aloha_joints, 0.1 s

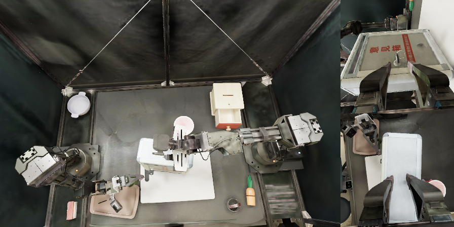R joints 4 5 -14 -7 66 11, -23 28 318, 6 55 -83, 100 -9 1, 24. L joints -50 10 69 121 82 -79, -91 140 144, 15 -99 -2, 0 2 -100, 31. Camera -166 22 1066, 37 -3 -93, -6 -100 0
[-0.876, 0.168, 1.197, 2.104, 1.438, -1.377, 0.47, 0.075, 0.084, -0.243, -0.114, 1.155, 0.190, 0.36]

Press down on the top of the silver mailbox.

[-0.867, 0.156, 1.204, 2.097, 1.443, -1.382, 0.45, 0.073, 0.086, -0.248, -0.111, 1.150, 0.188, 0.36]
